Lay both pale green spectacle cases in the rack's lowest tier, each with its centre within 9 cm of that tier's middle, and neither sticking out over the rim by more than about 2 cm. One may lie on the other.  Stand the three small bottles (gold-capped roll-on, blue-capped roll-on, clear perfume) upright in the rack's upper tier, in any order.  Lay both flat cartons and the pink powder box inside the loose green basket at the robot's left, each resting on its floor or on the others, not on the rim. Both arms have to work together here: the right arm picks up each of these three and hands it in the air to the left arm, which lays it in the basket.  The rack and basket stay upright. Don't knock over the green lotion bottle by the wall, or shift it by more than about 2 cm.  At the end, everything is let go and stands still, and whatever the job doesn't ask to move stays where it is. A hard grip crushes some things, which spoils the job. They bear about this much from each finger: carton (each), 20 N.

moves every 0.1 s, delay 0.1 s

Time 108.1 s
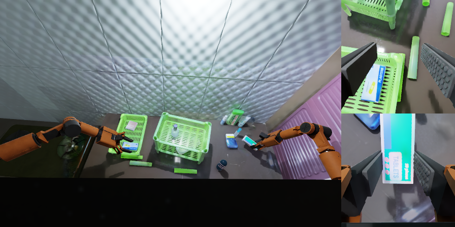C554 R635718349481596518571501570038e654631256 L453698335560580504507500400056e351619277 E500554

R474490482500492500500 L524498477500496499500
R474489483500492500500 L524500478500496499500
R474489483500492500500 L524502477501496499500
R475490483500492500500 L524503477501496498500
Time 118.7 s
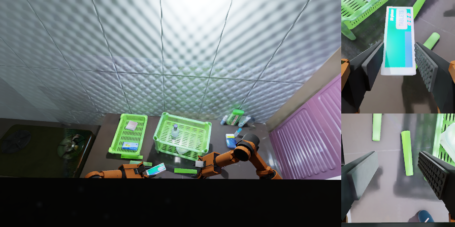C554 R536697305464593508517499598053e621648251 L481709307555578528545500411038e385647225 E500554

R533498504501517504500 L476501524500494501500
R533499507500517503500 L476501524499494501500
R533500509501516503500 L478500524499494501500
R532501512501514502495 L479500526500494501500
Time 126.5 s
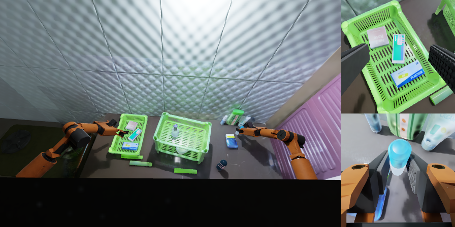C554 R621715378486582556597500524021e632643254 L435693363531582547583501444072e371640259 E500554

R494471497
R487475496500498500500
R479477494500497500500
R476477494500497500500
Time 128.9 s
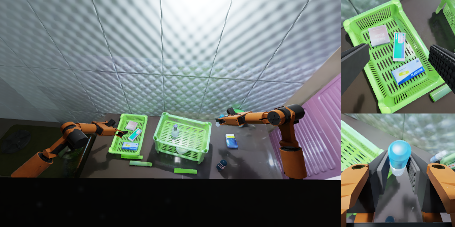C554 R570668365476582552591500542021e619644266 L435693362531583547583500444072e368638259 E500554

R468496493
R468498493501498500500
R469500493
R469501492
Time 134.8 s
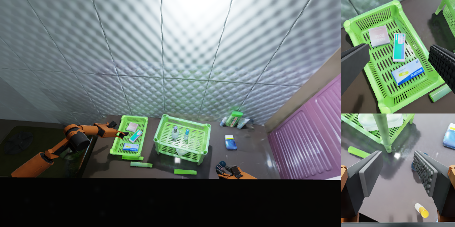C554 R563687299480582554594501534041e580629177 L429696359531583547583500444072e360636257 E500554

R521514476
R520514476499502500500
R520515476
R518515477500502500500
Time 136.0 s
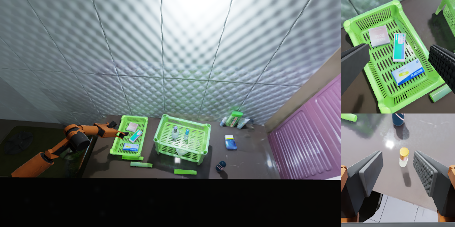C554 R587705272485582555597501526041e601606155 L429697359531583547583500444072e360636257 E500554

R511509487
R506505492
R503506498
R501509502500501500500
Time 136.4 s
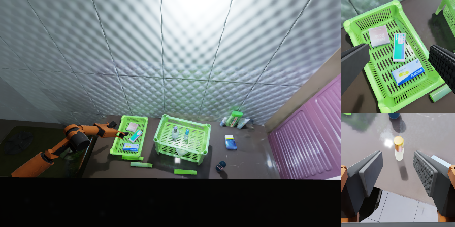C554 R590709268485582555597501525041e606603154 L429697359531583547583500444072e360636257 E500554

R501508503
R500506503
R500505502
R500504502
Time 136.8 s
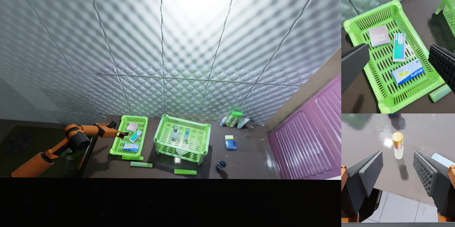C554 R590712269486582555597501524041e606605155 L429697359531583547583500444072e360636257 E500554

R501504502
R501504502
R500504502
R500502501
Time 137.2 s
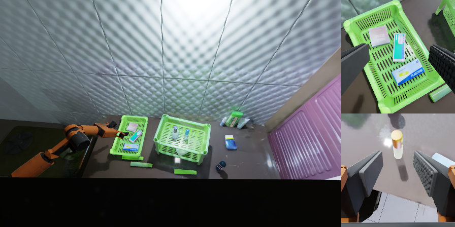C554 R591714270486582555597501524041e606607156 L429697359531583547583500444072e360636257 E500554

hold
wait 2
R499502502500500499500
R499504504
R498511509
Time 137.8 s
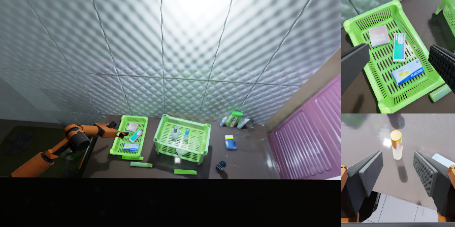C554 R590715270486582555597500524041e605608157 L429697359531583547583500444072e360636257 E500554

R497519514
R496521516
R496521517
R496520516501501500495
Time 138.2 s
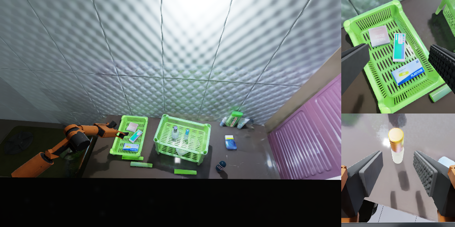C554 R589723276486582555597500524041e603615162 L429697359531583547583500444072e360636257 E500554

R497519515501501500495
R497516511500500500493
R498512510
R499506505500500500491
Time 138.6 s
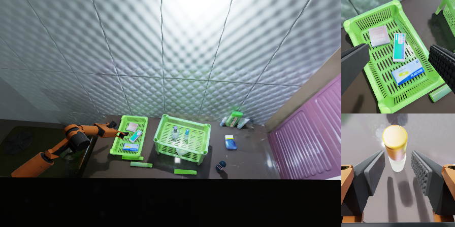C554 R588731281487582556597500523035e602622168 L429697359531583547583500444072e360636257 E500554

R500501502500500500491
R500500500500500500491
R500500500500500500491
R500500500500500500491
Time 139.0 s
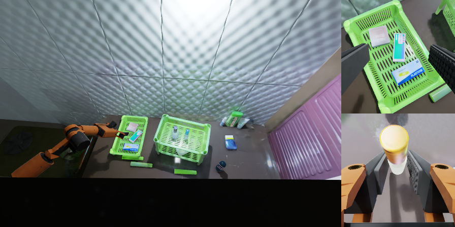C554 R588732282487582556597500523023e602623169 L429697359531583547583500444072e360636257 E500554

R499499500500500500491
R500499500500500500495
R500500500500500500495
R500483500500500500495
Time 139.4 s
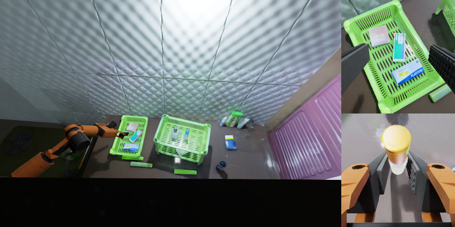C554 R588732282487582556597500523021e601623169 L429697359531583547583500444072e360636257 E500554

R500466500500500500505
R496458505
R491456508
R484457516
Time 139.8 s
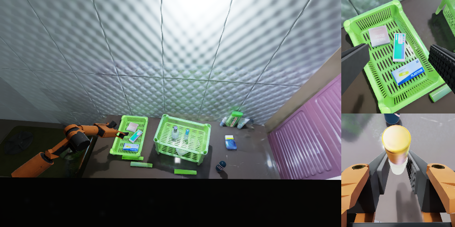C554 R586717284486582556597500524021e596620166 L429697359531583547583500444072e360636257 E500554

R479460523
R478462525
R477461526
R477461527
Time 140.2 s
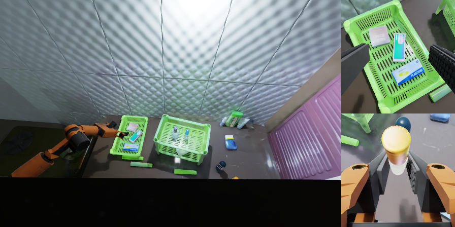C554 R577700293486582555597500524021e584623170 L429697359531583547583500444072e360636257 E500554

R477461527
R478463526
R478466526
R480473523e488499528
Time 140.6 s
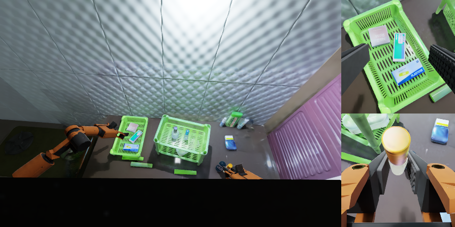C555 R570688304487582555597500523021e573633181 L431700359531583546583500444072e361638257 E500554

R481478522e495502526
R481483522 L500503500
R481486523 L500505500
R480490524 L500506500
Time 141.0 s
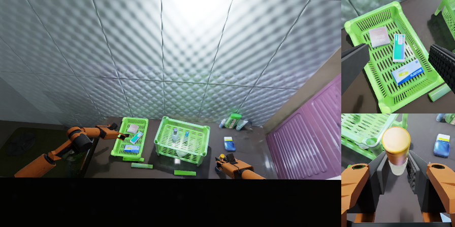C554 R562683313487582556597499523021e568638192 L431703359532583546583500444072e362638256 E500554

R479492524e501513531 L500504500
R478495525e508514532 L500503500
R480498525
R480500525
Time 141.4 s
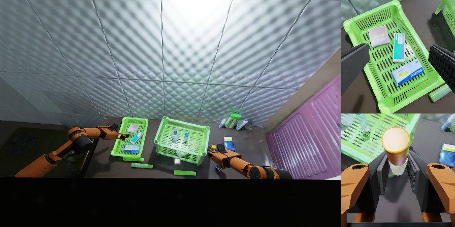C554 R553681323487582556597500523021e566643205 L431704359532583546583500444072e362638256 E500554

R479501524e502508529
R478502524e508509531
R480502525
R480505524
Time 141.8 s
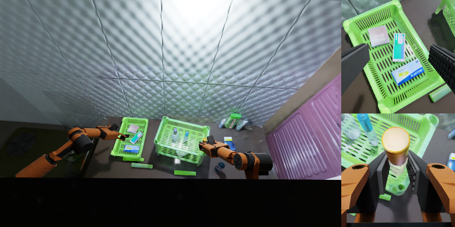C554 R543683334487582555597500523021e565645217 L431704359532583546583500444072e362638256 E500554

R480508523e505505527
R486517515e517507519
R494522509
R498517504
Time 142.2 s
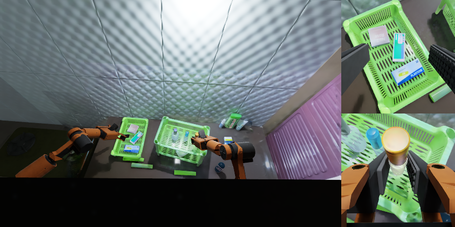C554 R536688342487582556597500523021e566647226 L431704359532583546583500444072e362638256 E500554

R499514502
R499514500e516504503
R500513499e518504504
R501510500
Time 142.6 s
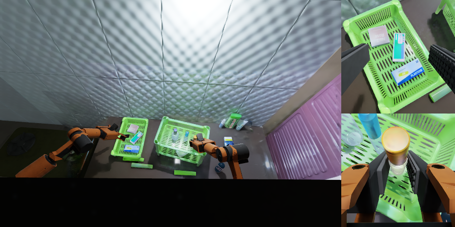C554 R536695342487582555597500523021e570648226 L431704359532583546583500444072e362638256 E500554

R501507501
R500506500
R500505500
R500504500e509501504
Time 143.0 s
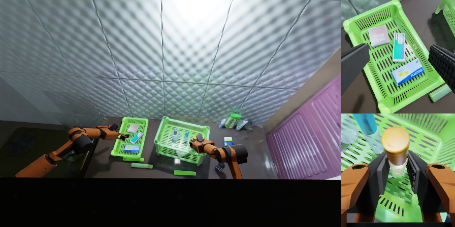C554 R536698343487582556597500523021e573649226 L431704359532583546583500444072e362638256 E500554

R500504500e510502504
R501505500
R500505500
R500503500
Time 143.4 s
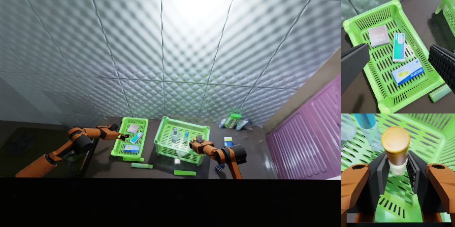C554 R536700343487582556597500523021e575649226 L431704359532583546583500444072e362638256 E500554

hold
hold
hold
R500500500500500500523
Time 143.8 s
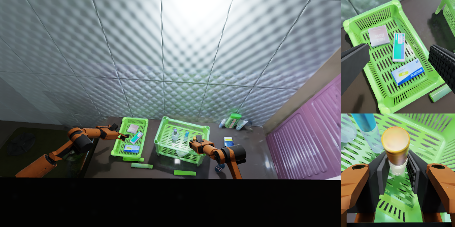C554 R535700343487581556597500523021e575650227 L431704359532583546583500444072e362638256 E500554

R500500500500500500523
R500499500500500500517
hold
hold
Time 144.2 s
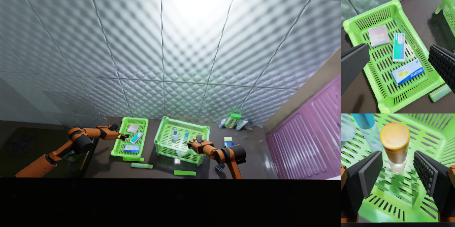C554 R536700343487582556597500523042e575650226 L431704359532583546583500444072e362638256 E500554

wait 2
R502488492
R504476483
R504467480
R504464480
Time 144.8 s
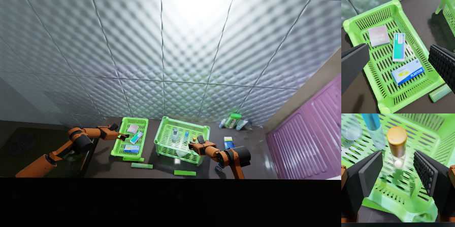C554 R536693338487582556597500523042e575649223 L431704359532583546583500444072e362638256 E500554

R509472479
R514482478
R518491477e517499483
R521498477e521499479
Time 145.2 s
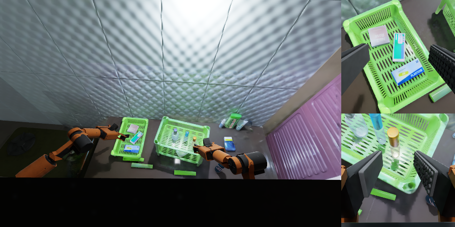C554 R541683329487582556597500523042e576649217 L431704359532583546583500444072e362638256 E500554

R514501486
R511501488499500500531
R513500486500500500531
R513500486500500499521
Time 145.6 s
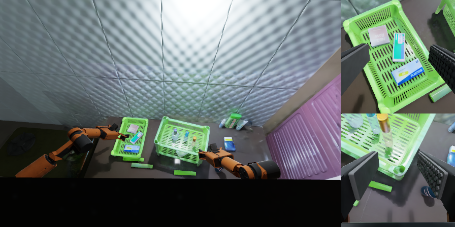C554 R547683322487582556597500523059e582648211 L431704359532583546583500444072e362638256 E500554

R507500492500500499506
R506500494
R507500492
R507500493
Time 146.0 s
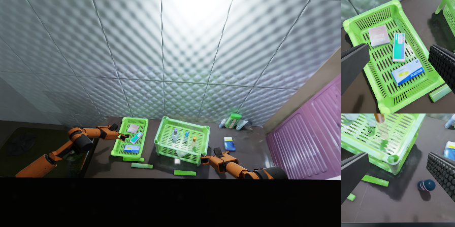C554 R550683318487582556597499523071e586647206 L431704359532583546583500444072e362638256 E500554

R505500494
R504500496e497497492
R504499496e496497492
R503499496
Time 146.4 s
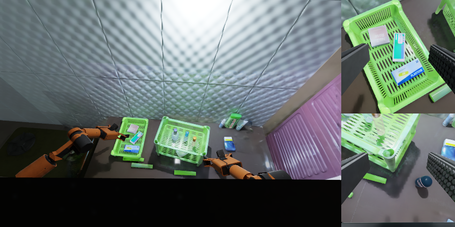C554 R553683316488582556597499523071e587646203 L431704359532583546583500444072e362638256 E500554

R503500496
R504500496
R502500498
hold
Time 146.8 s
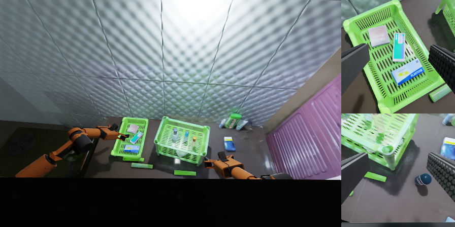C554 R554683314487582556597499523071e588645201 L431704359532583546583500444072e362638256 E500554

hold
hold
hold
hold
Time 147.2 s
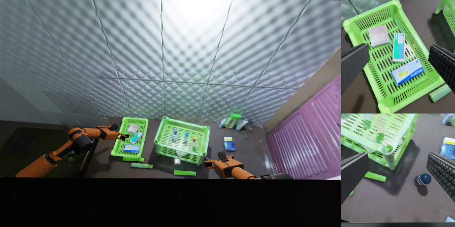C554 R554683314488582556597499523071e588645201 L431704359532583546583500444072e362638256 E500554

hold
hold
hold
hold
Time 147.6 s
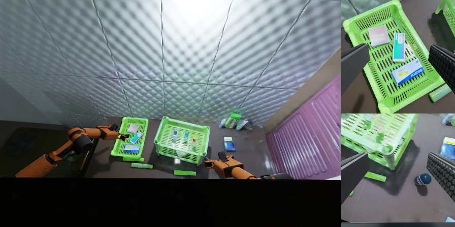C554 R554683314487582556597499523071e588645201 L431704359532583546583500444072e362638256 E500554

hold
hold
hold
hold
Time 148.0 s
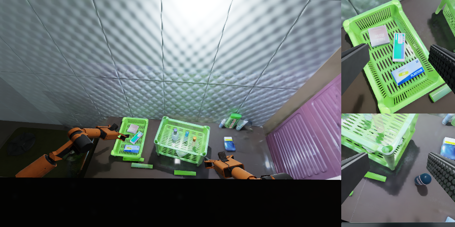C554 R554683314487582556597499523071e588645201 L431704359532583546583500444072e362638256 E500554

done
